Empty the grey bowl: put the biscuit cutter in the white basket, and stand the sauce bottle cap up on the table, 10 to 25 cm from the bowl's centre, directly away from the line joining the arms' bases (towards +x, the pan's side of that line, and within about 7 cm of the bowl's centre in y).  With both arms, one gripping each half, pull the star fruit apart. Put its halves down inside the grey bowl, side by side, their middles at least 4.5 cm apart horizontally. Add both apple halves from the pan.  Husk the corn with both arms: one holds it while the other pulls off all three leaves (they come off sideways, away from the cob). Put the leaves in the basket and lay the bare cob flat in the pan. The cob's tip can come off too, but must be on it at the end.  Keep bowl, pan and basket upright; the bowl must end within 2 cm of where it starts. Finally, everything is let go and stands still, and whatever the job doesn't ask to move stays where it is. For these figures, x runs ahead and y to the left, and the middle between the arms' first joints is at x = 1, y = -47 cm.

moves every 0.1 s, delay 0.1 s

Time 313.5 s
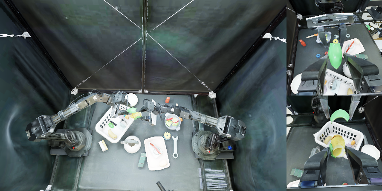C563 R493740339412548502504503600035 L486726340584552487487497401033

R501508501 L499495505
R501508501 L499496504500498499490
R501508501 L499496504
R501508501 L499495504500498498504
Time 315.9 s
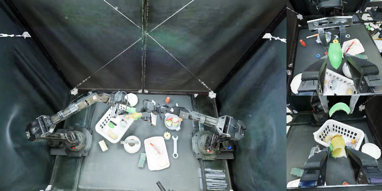C563 R493742339413549501504504600035 L486726340584552487487497401033

L481518511506504509500
L477521512505504510500
L473526511505505512500
L473526512505505512500
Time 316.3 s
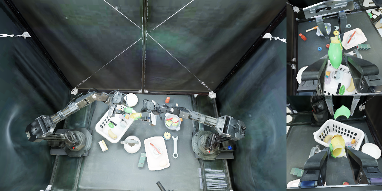C563 R493742339413549501504504600035 L480732342577562486480503402033

L471526511505505513500
L468527511504506514500
L469525510503505513500
R500499500496503501490 L469526510503505513500
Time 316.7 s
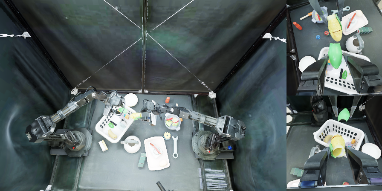C563 R493742339413549501504504600035 L470741345565574485472506404033

R500500500491506501490 L467528509503506515500
R500500500490506501490 L469527508502505514500
R500499500484509501490 L470531509501504515500
R500499500479512501490 L471535509501504516500
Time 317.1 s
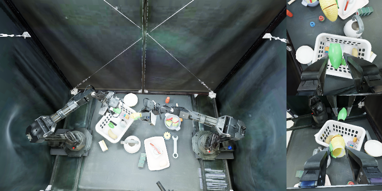C563 R493743339413549502511515598035 L460749348551585485464505407033

R500499500479511500490 L475534508501504515500
R500499500479511500490 L479536507502504515500
R500498501478512501490 L481540507503504515500
R500497503479512501490 L484540506503504514500
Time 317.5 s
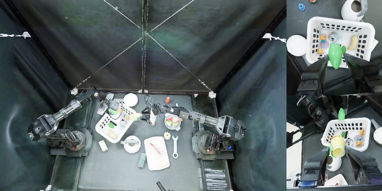C563 R493743338413549501525542587035 L452760351535593486458501409033

R500498503479513501490 L488541505504505514500
R500499502478513500490 L491544504505505514500
R500499503480512501490 L492543503506505513500
R500499501479512501490 L493543503506505511500
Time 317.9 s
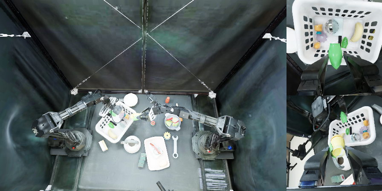C563 R493743338413549502537565567035 L449774353519598490453500412033

R500499503476514501490 L493543502506506510500
R500500503479512500490 L494538502505505509500
R501501503477513500490 L495536501503503506500
R501500503476514500490 L496534500501501504500
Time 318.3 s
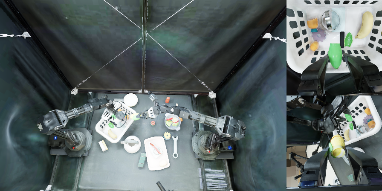C563 R493743338413549501545579542035 L448786354508600496447501415033

R501501503481511500490 L496527500
R501500502484510500490 L496523500
R501501502484510500490 L496521499
R501501502485509500490 L496520499
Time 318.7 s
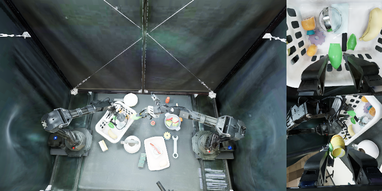C563 R493743339413549502549587507035 L448796354506600497446501416033

R500499501488507501490 L495517499
R500499501492505500490 L496512499
R500499502492505500490 L495510499
R501499501490506500490 L495510498
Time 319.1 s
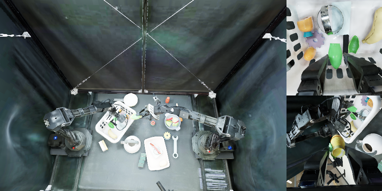C563 R493743339413549502548587488035 L448800354506600497446501416033

R501499501488507501490 L495511498
R500499501487508501490 L495512498
R501498501489507501490 L495511498
R501498501488507500490 L495508498
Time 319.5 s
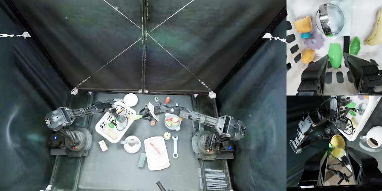C563 R493743339413549502546583469035 L448803354506600497446501416033

R500498501487508500490 L496505499
R500498500492505500490 L496503499499500501514
R500497500 L496503499499500501510
R500497500 L496502498500500501506
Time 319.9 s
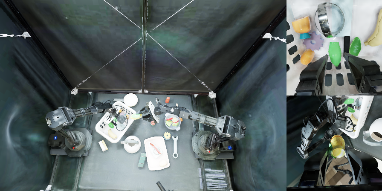C563 R494744339413549502543577453035 L448804354506600497446501416040

R500497500 L496502498
R500497500 L496502498
R500497500 L496502499
R500497500 L496502499
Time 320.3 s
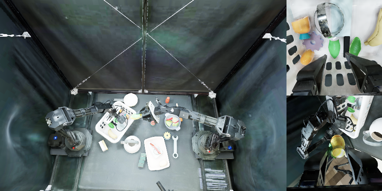C563 R494744339413550502543577453035 L448804354505600497446501416043

R500497500 L497501500
R500497501 L497501500
R500497501 L497501500
R500497500 L497501500
R500497500 L497501499
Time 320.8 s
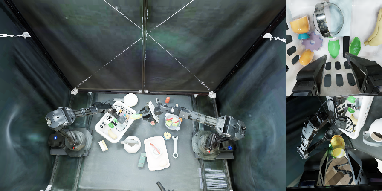C563 R494744339413550502543577454035 L447804354505600497446501416043

R500497500 L497501499
R500497500
R500498500
R500497500
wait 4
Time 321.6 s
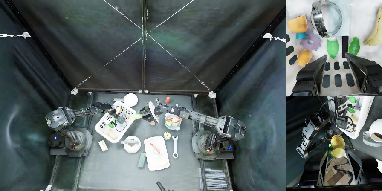C563 R494743339413549503543578455035 L447805353505600497446500416043

L502485502
L504470503
L505452504
L505441505
L503437501499499498500
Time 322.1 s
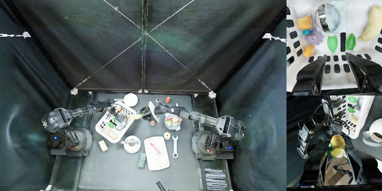C563 R494743339413549503543578455035 L447794354504600497446500416043

L503437497498498496500
L508442492497496490500
L512448488496494486500
L517456486495493482500
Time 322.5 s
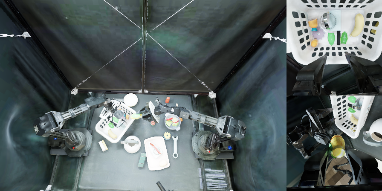C563 R494743339413549503543578455035 L448774351511599494448501415043

L520463485493492481500
L522468487493492480500
L523471489493491480500
L523472491494491480500
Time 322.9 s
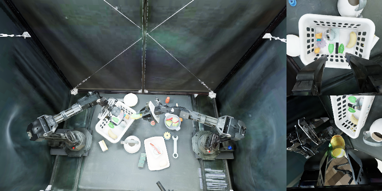C563 R494743339413549503543578455035 L453762345532594489456504410043

L522474492493491480500
L521475493493490481500
L520475494492490481500
L519473495492490481500
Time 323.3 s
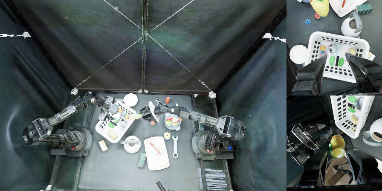C563 R494743339413549503543578455035 L460752342555583486467506406043

L518472497492489481500
L516471498492489482500
L515470499492489482500
L515471501492490482500
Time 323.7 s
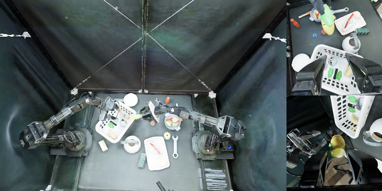C563 R494743339413549503543578455035 L466742339573567487479504402043

L516471503492489482500
L525480504492491484500
L530490504493493488500
L527498502495495493500
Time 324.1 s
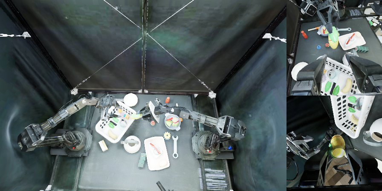C563 R494743339413549503543578455035 L471733340586550492491498400043

L523506499497498497500
L520509499
L518510499
L515509499
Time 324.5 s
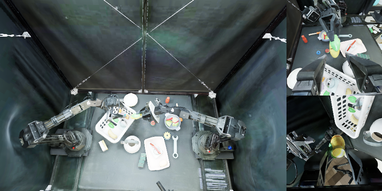C563 R494743339413549503543578455035 L478734340589546493494495400043

L512507500
L511507500
L511507500
L511507499
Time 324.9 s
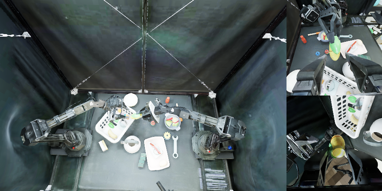C563 R494743339413549503543578455035 L481736339589546493495495400043

L511507498
L509506499
L507504499
L505504500
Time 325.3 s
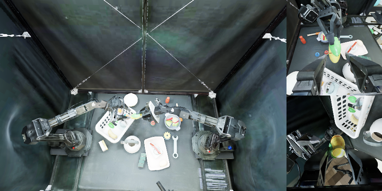C563 R494743339413549503543578455035 L484737339589545493494495400043

L504503500
L504503501
L504503500
L504502500
L504502500
L504502501
L504502500
L504502500
L503500500
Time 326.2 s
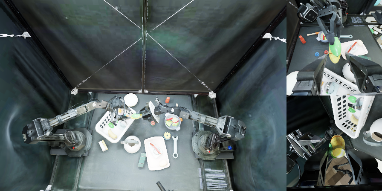C563 R494743339413549503543578455035 L484738339589546492494494400043

L503499500
L502499501
L502499501
L502499501
L502499500
L502499500
L502499501
L503500500
L502499501
L502498501
hold
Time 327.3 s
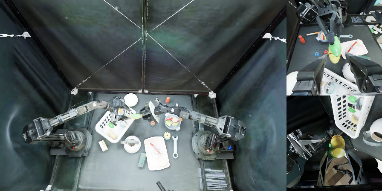C563 R494743339413549503543578455035 L484738339588546492494494400043

L501498500
L502498501
L502498501
L508499499501497500500
L513499499501494500500
L516499498501494499500
L514500500502497499500
L511500501
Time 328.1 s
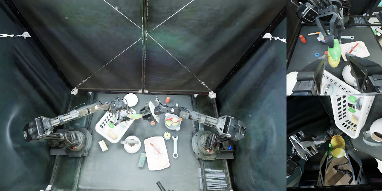C563 R494743339413549503543578455035 L488739338588546497499495400043

L509501502
L507499502
L507498501
L508499501
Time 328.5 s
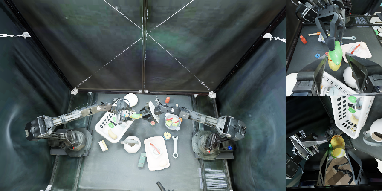C563 R494743339413549503543578455035 L490741338588547498500495400043

L509499500
L506498500
L503497500
L503496501
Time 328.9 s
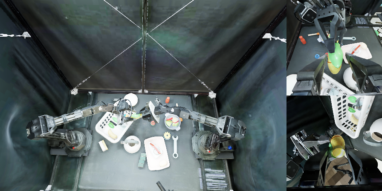C563 R494743339413549503543578455035 L492741338588547498500495400043

L502497501
L502496501
L502496501
L502497501
L502497500
L502497501
L501496501
L501496501
L501497501
L501497500
L501497501
L501498501
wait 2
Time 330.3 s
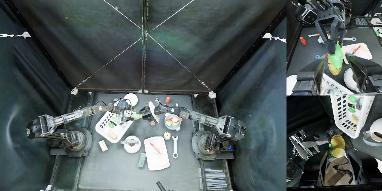C563 R494743339413549503543578455035 L493741338589546498500495400043

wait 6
L500501500
L500502500
L500503500
L500503500
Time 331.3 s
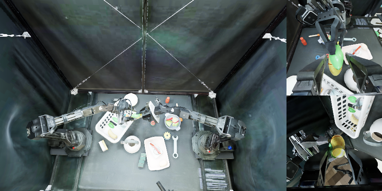C563 R494743339413549503543578454035 L493740338589545498500496400043

L499503499
L499504499
L499503499499499501460
L499503499499499501460
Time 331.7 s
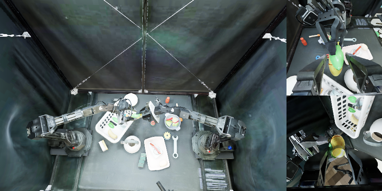C563 R494743339413549503543578455035 L493740338589545498500496400038

L499504499499500501468
L499503498499500501468
L499503498499500501468
L499503498
L499503498
L499503498
L499503498
L499503498
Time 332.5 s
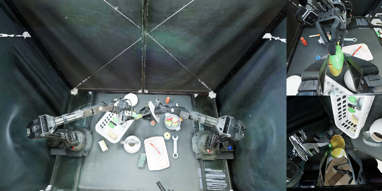C563 R494743339413549503543578455035 L493741338589545499501496400032

L499503499
L499503499
L499502499
L499502499
L499502499
L499502499
L499502499
L499502499
L499502500
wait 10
R500500500500500500527
R500500500500500500527
R500501500500500500523
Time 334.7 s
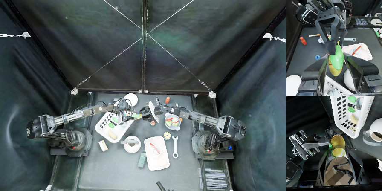C563 R494743339413549503543578455046 L493742338589546498500495400032

R500501500500500500505 L501495502
L502494502
L502495502
L502495502
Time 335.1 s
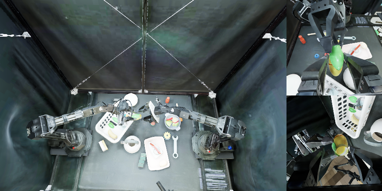C563 R494743339413549503542578454060 L492742338588547498500495400032

R504501500 L502495502
R507501500 L502495502
R508502500 L502495502
R506504501507495499500 L502495502
R504504500516490499500 L501495502
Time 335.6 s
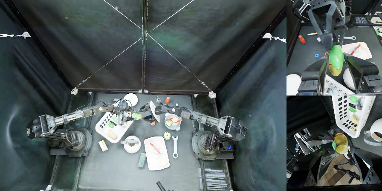C563 R495742339412548503542580457060 L493743338588547498500495400032

R503505500529484498500 L501495501
R502505499538479498500 L501497501
R502504499543476498500 L501497500
R502503499544476498500 L501497501
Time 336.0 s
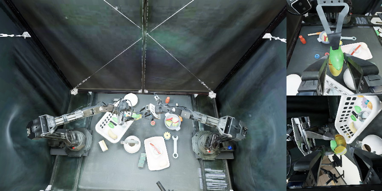C563 R495742339412548503548588501060 L493742338588547498500495400032

R501503499544476498500 L501496501
R500502500544475498500 L501496501
R500500499544475498500 L501497500
R500500499544475499500 L501497500
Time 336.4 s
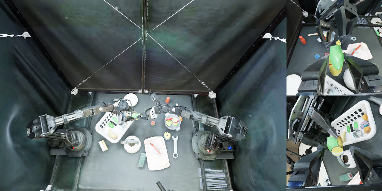C563 R496743339413549503540568562060 L493742338588547498501495400032

R499500499544475499500 L501498501
R499500499544476499500 L500498501
R499499499535480499500 L500498500
R498499497527484499500 L501498500
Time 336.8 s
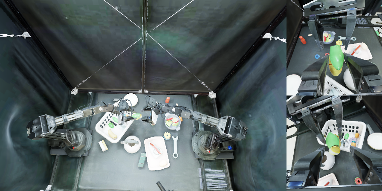C563 R496743340413549503515520597060 L493742338588547498501495400032

R496500497514493500500
R495503497506499500500 L500498500
R494505496
R496506496
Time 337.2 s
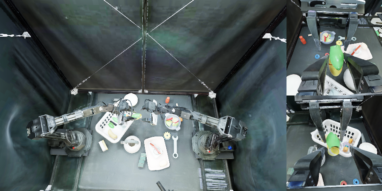C563 R495742340413548505506500600060 L493742338588547498501495400032

R497507497 L500498500
R498507497 L500498500
R498507497 L500498500
R498506497 L500498500
R498506497 L500498500
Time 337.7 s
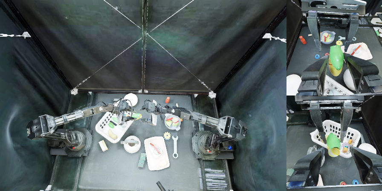C563 R495742340412548506506499600060 L493742338589547498501495400032

R499505496 L500498500
R499504497 L500499500
R499504497 L500498500
R499504497
R499504497
R499504497
R499504498 L500498500
